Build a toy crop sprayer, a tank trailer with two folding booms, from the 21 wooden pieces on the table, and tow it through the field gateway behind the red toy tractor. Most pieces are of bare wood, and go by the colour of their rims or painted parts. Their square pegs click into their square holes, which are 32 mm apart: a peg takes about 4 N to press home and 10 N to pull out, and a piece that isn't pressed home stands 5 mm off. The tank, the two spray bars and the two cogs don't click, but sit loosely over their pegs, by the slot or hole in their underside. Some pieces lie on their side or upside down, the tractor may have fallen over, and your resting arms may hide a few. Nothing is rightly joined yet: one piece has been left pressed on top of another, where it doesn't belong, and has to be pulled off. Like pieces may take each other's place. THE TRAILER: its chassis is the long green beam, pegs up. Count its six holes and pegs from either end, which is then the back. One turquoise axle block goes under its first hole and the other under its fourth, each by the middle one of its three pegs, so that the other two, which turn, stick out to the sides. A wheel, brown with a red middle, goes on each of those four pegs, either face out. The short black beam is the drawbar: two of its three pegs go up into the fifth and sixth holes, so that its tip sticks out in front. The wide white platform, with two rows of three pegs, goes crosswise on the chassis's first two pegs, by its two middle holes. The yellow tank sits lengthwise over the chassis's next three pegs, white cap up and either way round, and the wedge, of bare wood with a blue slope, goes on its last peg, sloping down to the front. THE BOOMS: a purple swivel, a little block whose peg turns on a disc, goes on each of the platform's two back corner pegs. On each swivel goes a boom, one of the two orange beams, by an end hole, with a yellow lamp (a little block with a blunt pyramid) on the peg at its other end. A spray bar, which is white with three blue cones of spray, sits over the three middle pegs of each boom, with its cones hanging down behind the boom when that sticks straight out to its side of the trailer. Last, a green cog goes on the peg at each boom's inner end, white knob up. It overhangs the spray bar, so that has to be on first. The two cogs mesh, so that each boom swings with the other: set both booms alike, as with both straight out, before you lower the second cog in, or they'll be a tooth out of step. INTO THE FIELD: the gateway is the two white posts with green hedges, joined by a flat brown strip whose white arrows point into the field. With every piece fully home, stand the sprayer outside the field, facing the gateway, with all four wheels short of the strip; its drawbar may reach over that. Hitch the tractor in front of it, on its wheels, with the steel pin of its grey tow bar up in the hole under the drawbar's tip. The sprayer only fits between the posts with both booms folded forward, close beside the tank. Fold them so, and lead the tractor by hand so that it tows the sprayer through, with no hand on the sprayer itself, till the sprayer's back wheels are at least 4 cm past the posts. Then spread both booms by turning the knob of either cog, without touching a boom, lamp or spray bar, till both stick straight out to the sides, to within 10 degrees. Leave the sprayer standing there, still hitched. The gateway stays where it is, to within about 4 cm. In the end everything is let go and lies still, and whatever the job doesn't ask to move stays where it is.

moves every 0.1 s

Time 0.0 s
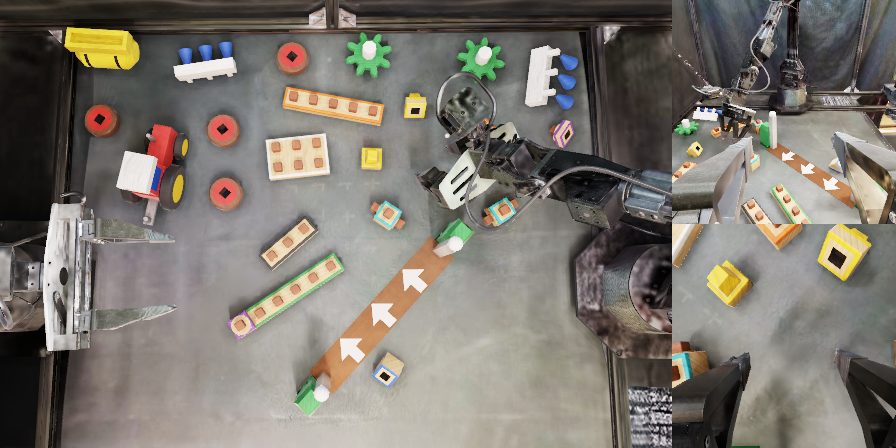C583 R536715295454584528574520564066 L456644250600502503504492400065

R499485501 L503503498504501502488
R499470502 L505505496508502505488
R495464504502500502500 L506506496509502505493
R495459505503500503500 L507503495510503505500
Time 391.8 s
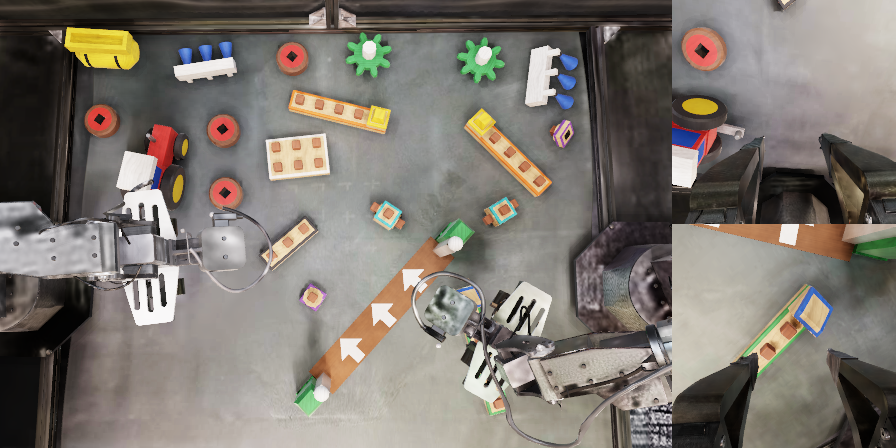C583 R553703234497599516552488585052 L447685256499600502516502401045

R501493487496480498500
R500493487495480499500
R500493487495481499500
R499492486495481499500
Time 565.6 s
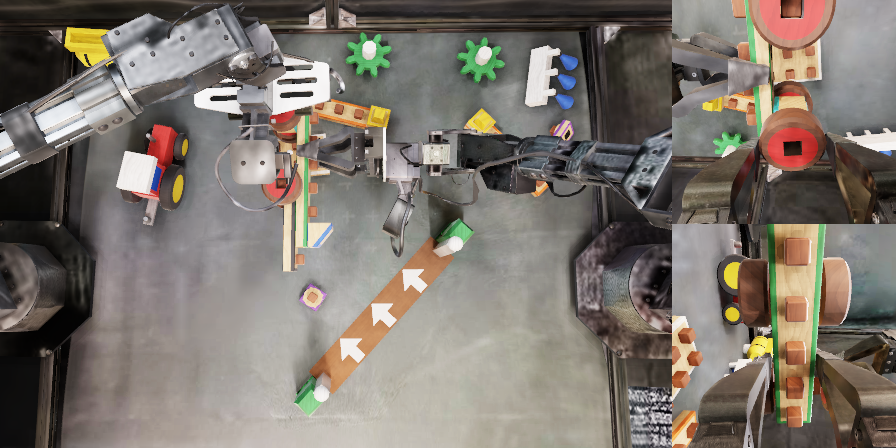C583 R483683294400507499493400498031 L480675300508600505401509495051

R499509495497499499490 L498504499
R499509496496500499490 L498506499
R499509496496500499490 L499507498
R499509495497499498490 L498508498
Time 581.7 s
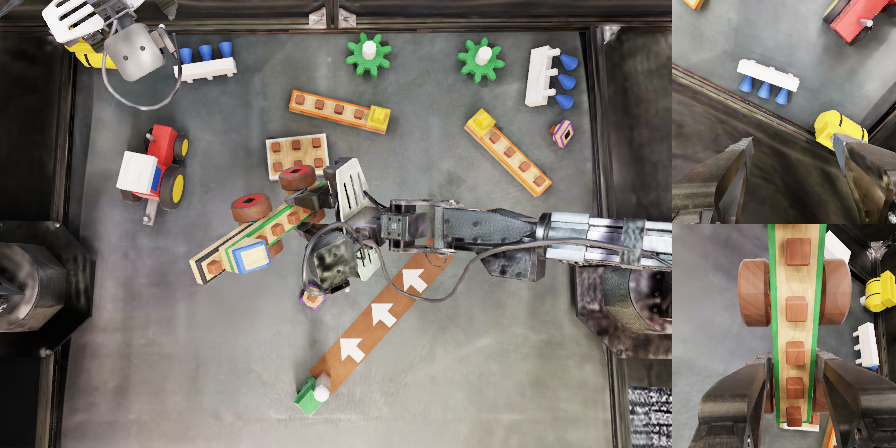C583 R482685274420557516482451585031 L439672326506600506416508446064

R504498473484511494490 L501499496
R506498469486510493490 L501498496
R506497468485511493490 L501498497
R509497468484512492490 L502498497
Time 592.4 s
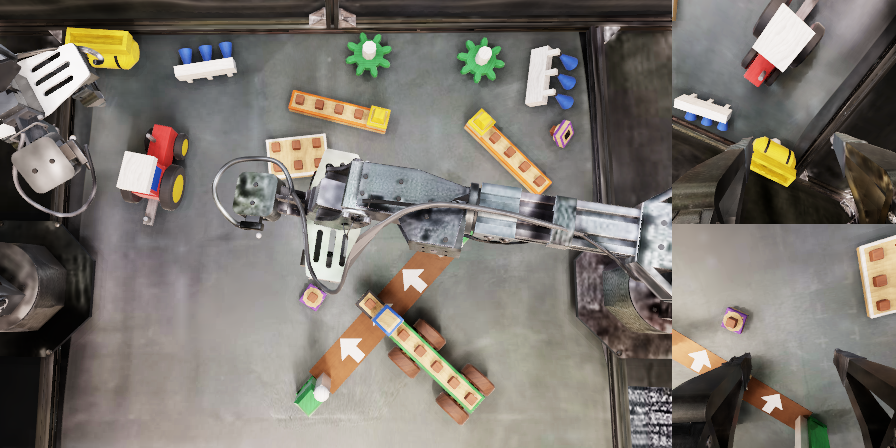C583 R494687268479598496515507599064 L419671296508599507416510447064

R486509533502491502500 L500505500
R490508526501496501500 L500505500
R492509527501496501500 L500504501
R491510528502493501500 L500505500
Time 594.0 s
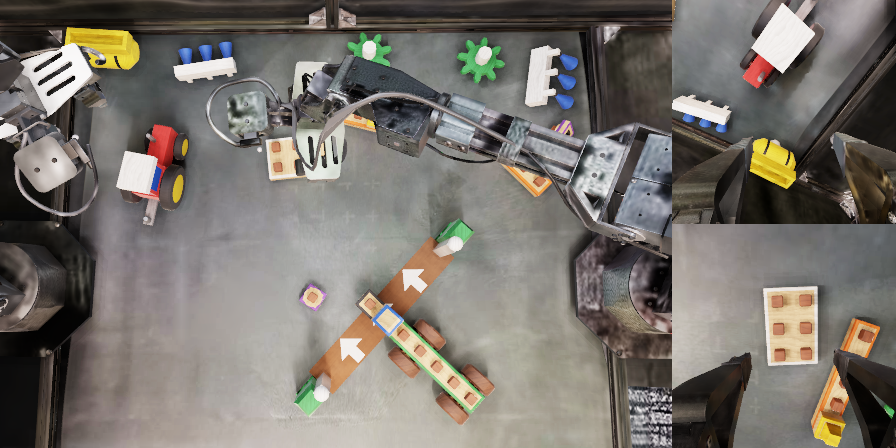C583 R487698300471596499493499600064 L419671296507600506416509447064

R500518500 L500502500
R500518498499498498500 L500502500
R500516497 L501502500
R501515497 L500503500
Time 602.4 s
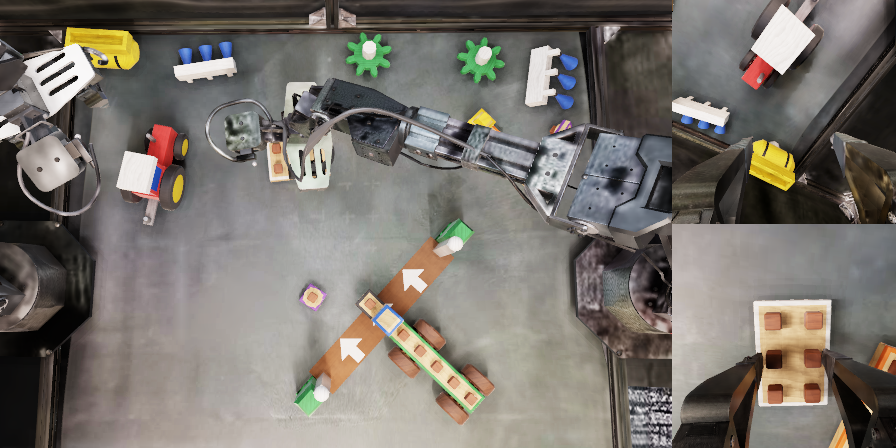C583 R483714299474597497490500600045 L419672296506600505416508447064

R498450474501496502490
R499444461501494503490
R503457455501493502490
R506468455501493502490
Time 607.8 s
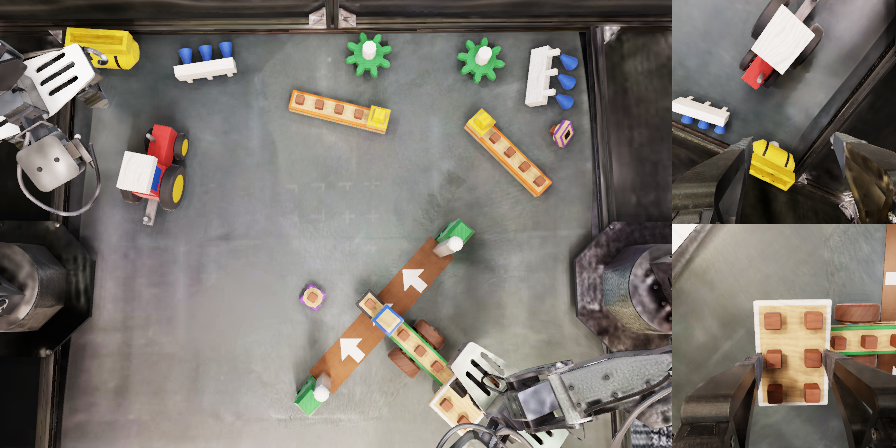C583 R542694212480596480429499570045 L419672296506600505416508447064

R500511500502498497490
R500508500
R499507500
R499508499
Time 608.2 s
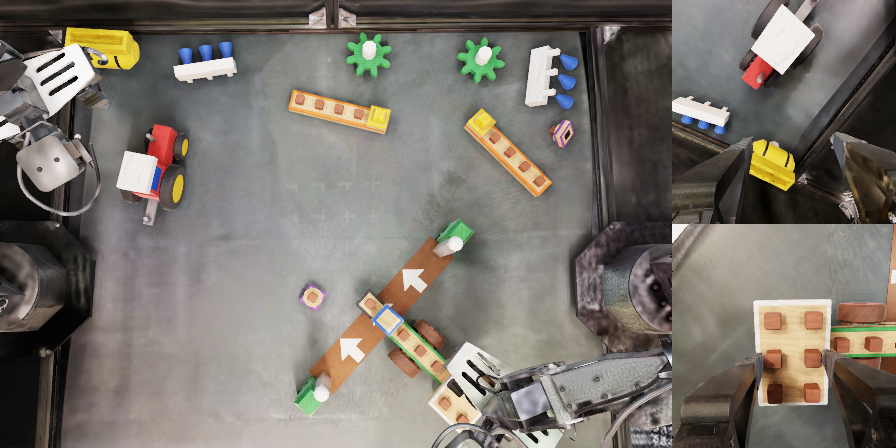C583 R542697212482596481428500570045 L419672296506600505416508447064

R500507499
R501505499
R501504500
R502503500
R502504500
R501502500
R502504500
R501503501
R501503500
R500503500
R501503500
R501503500
R501503500
R502504500
R502504501
R501503500
R501503500
R501503500
R502503500
R500499499
R498493499500499501490
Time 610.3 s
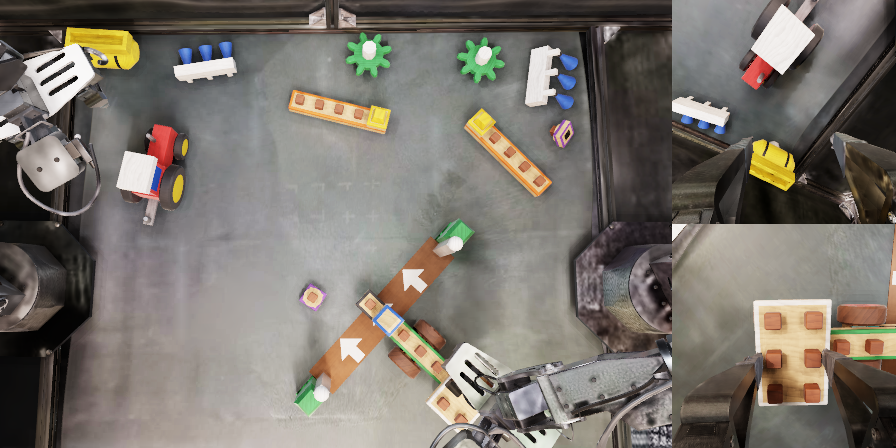C583 R542698212482597481428500570045 L419672296506600505416508447064

R498494499
R498495499
R498497499
R500500500
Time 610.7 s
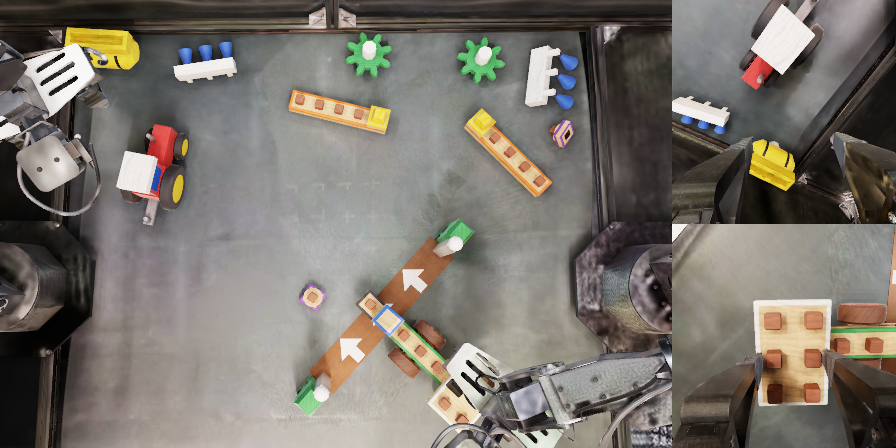C583 R542697212482596481428500570045 L419672296506600505416508447064

R499502500
R500506500501499500490
R501506500
R501506500
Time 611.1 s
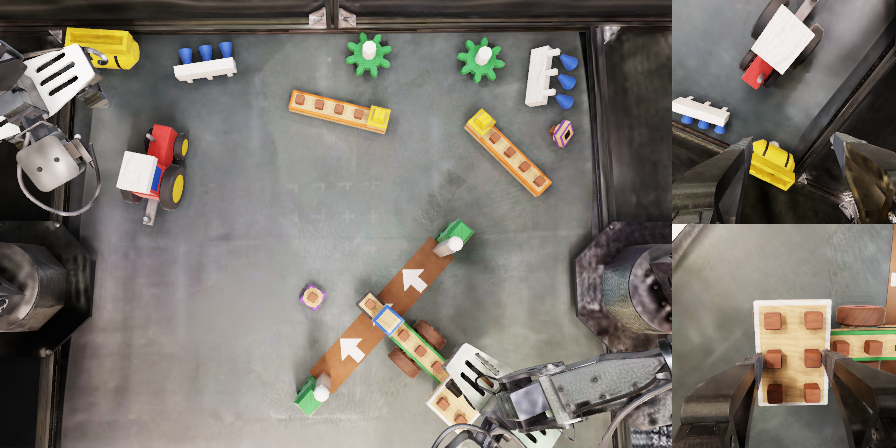C583 R542698212480596481428499569045 L419672296506600505416508447064

R502506500
R501505500
R501503499
R501504501
R501503500
R502503500
R501503500
R501503501
R501503501
R501503500
R501503500
R501503500
R502503500
R502503500
R501503500
R501506501500500498490
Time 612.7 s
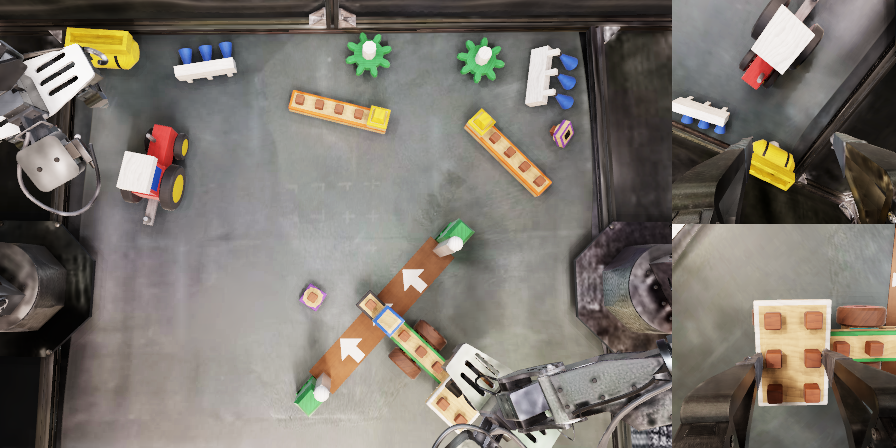C583 R542698212481596481428499569045 L419672296506600505416508447064

R501509501
R501507501
R501505501
R500504501
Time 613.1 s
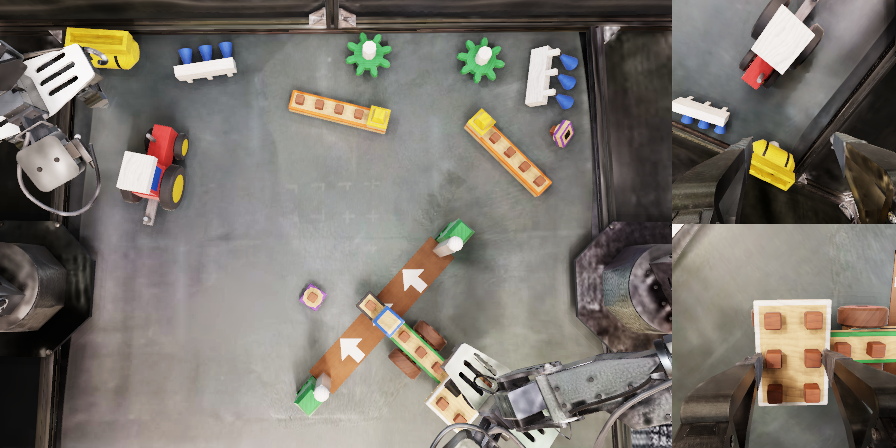C583 R542699212481596481428499569045 L419672296506600505416508447064

R501505501
R504511504502500497490
R507516508504500496490
R512522510505499494490
R516527513507498492490
R515524512506499492490
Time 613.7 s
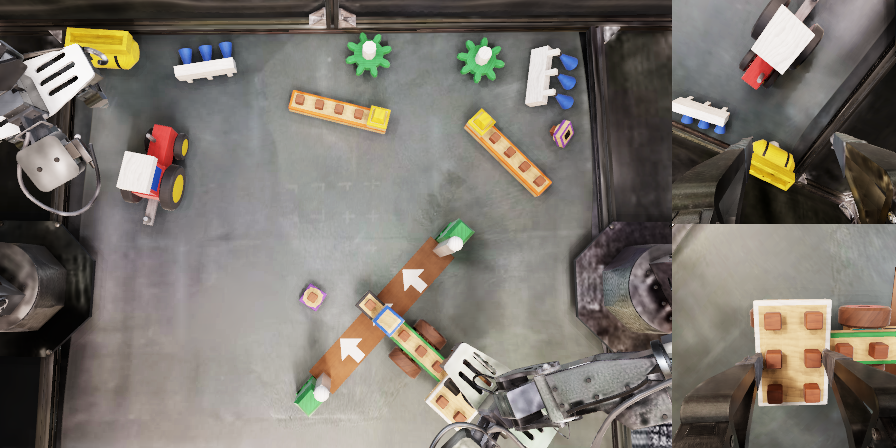C583 R542700212481597482427499569045 L419672296506600505416508447064

R513522511505499493490
R515523511505499492490
R515523511505499492490
R515522511505499492490
R505508503501500497490
R497496496498501501490
R497497497
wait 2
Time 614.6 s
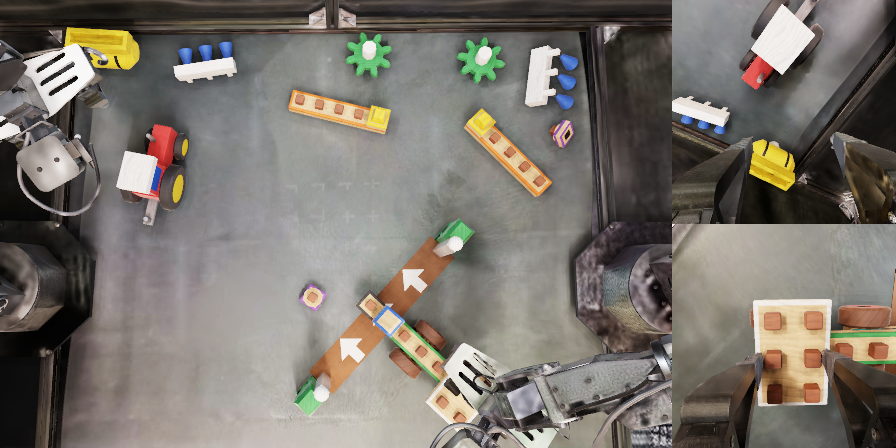C583 R542700212481597482427499569045 L419672296506600505416508447064

hold
hold
hold
hold
hold
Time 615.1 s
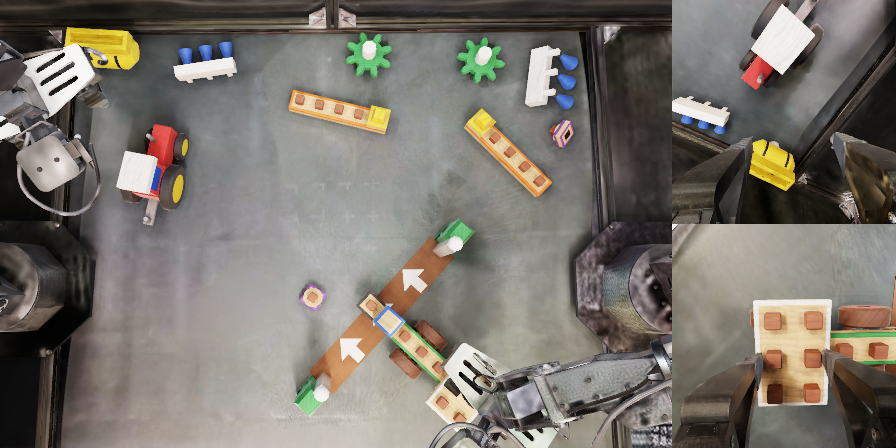C583 R542700212481596482428499569045 L419672296506600505416508447064

hold
R499500500500500500516 L498504508501494501500
R499500500500500500516 L497507517503488503500
R502486503500500501513 L496510522503484504500
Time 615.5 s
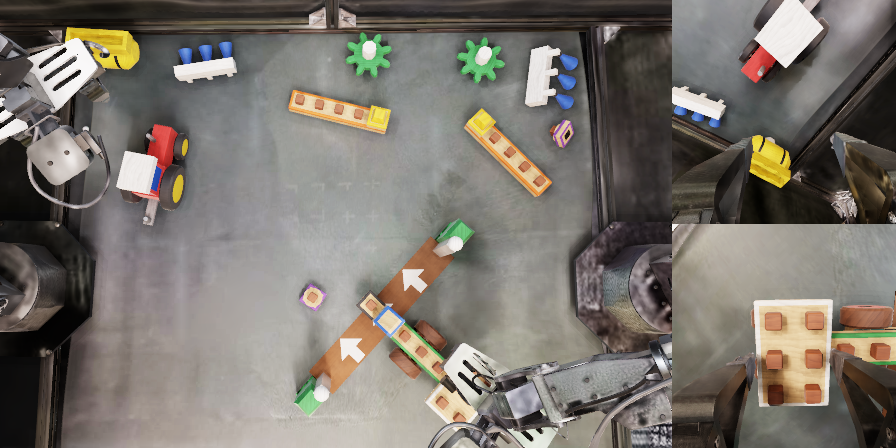C583 R542700212482597481428500569058 L419674299503600507420507440064

R503470505 L495511525504482504500
R502472506 L497505519504488502500
R499471505 L496506520505487503500
R500469505 L496508523505484503500
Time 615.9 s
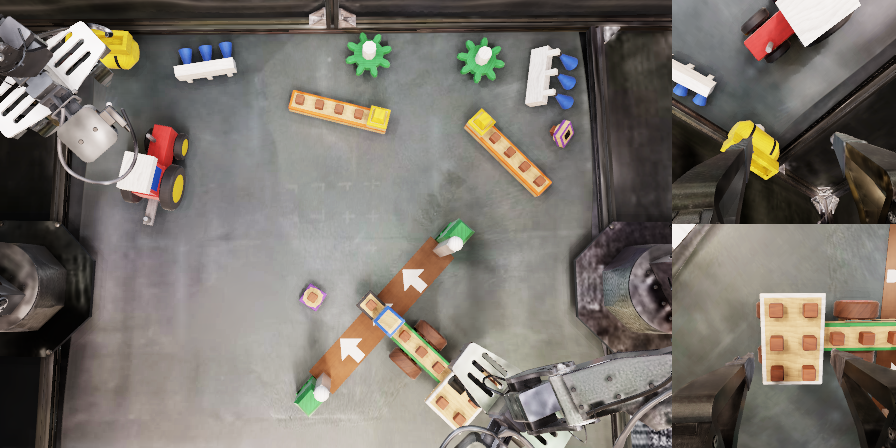C583 R543692213482596481427500569059 L418679306497599510432505427064

R499475504 L495510527507481503500
R499486503 L495511528508481503500
R499495503 L495511530508481503500
R498496502 L495511530508481502500
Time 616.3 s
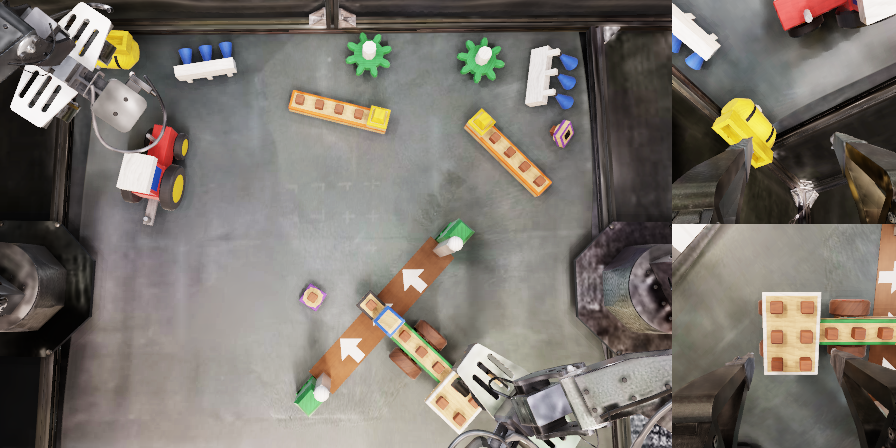C583 R543688213482596481427500568059 L417685315489598515451508413064

R499497502 L495511529509481502500
R499497502 L495511530510481501500
R499496502 L496512530510481501500
R498496502 L496512530510481501500
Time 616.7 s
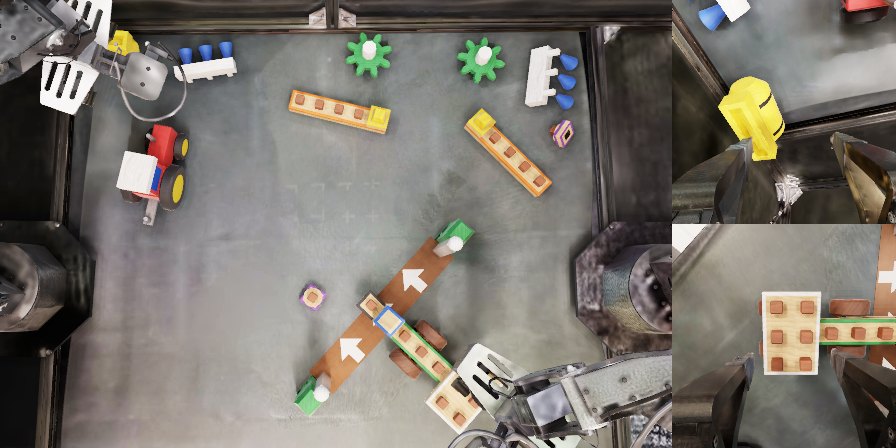C583 R543688213482596481427500568059 L416691324482596521474515405064

R498496502 L496512529510483501500
R498497502 L496510526510485500500
R498496502 L497506521508488500500
R498496503 L496506516506492500500
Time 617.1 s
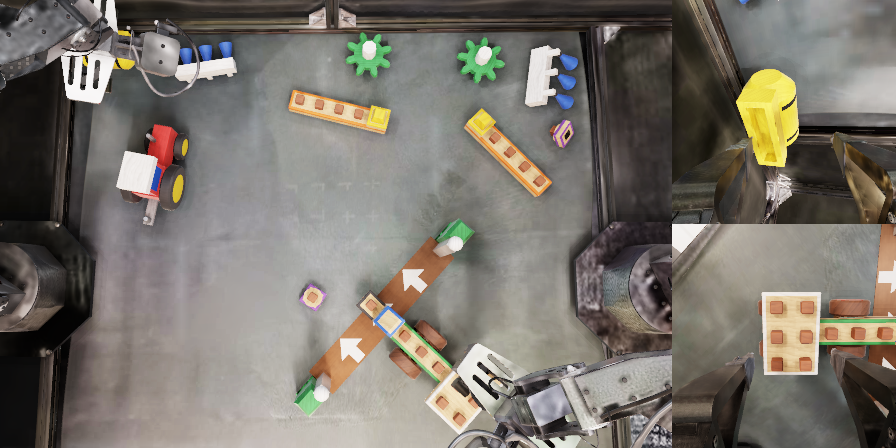C583 R543688213482596481427500568059 L415697332477594525490523403064

R499497502 L497503514505495499500
R498497502 L497503511504497499500
R498496502 L496503509504497499500
R498497502 L496503508503497500500
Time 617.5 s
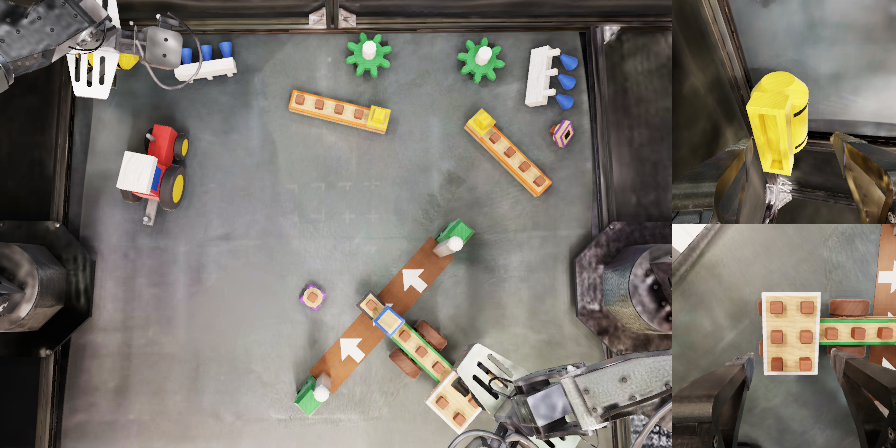C583 R543688213482596481427500568059 L415699334476593526494526404064

R498497503 L496504505503497500500
R499497502 L495504505502497500500
R499496502 L496503504502498500500
R498496503 L496501503
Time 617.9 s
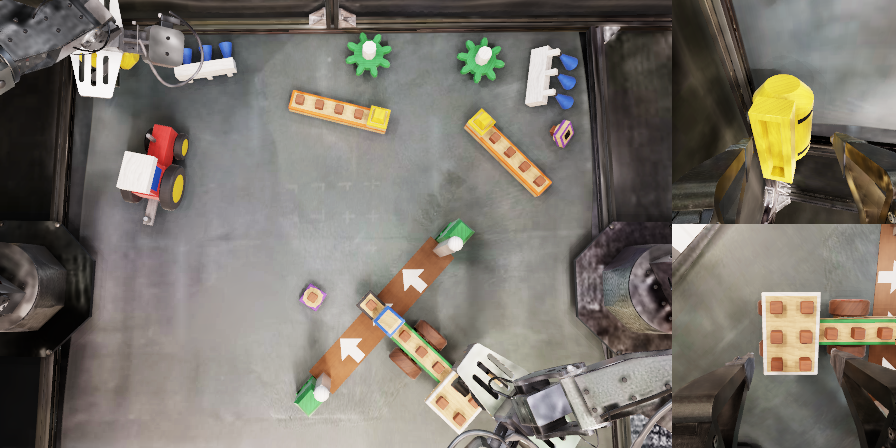C583 R543688213482596481427500568059 L414701336475593527496527404064

R499497502 L497498502
R498496503 L498497502
R498496502 L497497502
R498496502 L497497502
R499497502 L497498501
R499497502 L497497502
R499497502 L497498501
R499497502 L497497501
R498496502 L497497502
R498496503 L498498501
R499497503 L497497502
R499497502 L497496502
R498497502 L497497501
R499497502 L498497502
R498496501 L497497502
R498496502 L497496502
R499497501 L498497502
R499498502 L497497502
R499498501 L497497502
R499498502 L497496502
R499498501 L497497502
R499499502 L498497502
R499498501 L497496502
R499498501 L496496502
R499498501 L497497502
R499498502 L497497502
R499498501 L497498501
R499498501 L498496502
R499498501 L498497502
R499499502 L497497502
R498497501 L497498501
R499498501 L497497501
R499498501 L497497502
R499498501 L496497502
R499498502 L496497502
R499498502 L497497502
R499498501 L497497502
R499498501 L497496502
R499498501 L497497502
R499498501 L495504505502499499500
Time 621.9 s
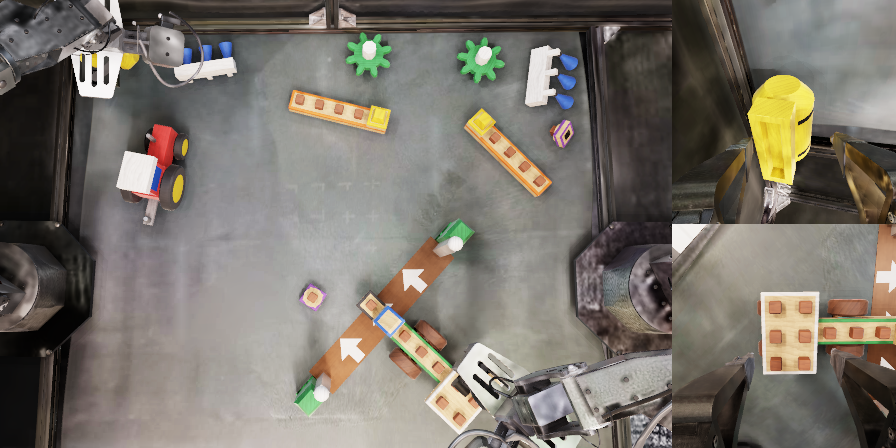C583 R543687213481596481427499568059 L414702336475593527496527404064

R499498501 L493508509503499499500
R499498501 L492510510504499499500
R499498501 L494507508503500500500
R499498502 L495505506
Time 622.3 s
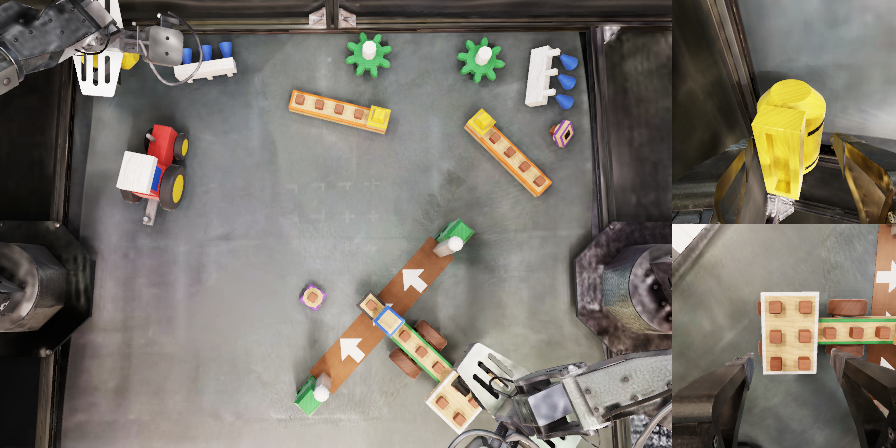C583 R543687213481596481427499568059 L413705338476592529496529405064

L495506504
R499498501 L495506503
R499498502 L495506503
R499498501 L494505504
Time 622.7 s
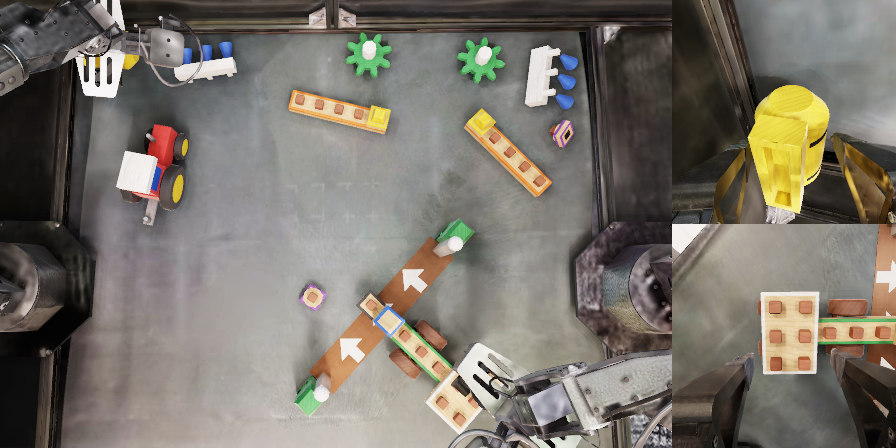C583 R543687213481596481427499568059 L412708339476592530496530405064

L494505504
R499498501 L495502503
R499498502 L496499502
L497498501
